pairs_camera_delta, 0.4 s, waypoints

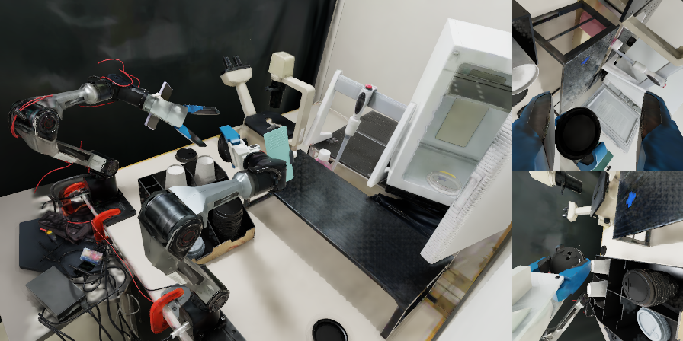R -70 -68 1013, -27 -28 92, 20 92 34, 83. L -145 -131 1096, 89 38 25, 37 -93 6, 97. Camera 847, 12 -79 -60

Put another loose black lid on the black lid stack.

R: position x=-1 y=+67 z=+1 rotation rx=-11.5 ry=+16.0 rz=-33.1 grip=-5 | L: position x=-45 y=-23 z=+95 rotation rx=+35.5 ry=-7.1 rz=+18.7 grip=-1
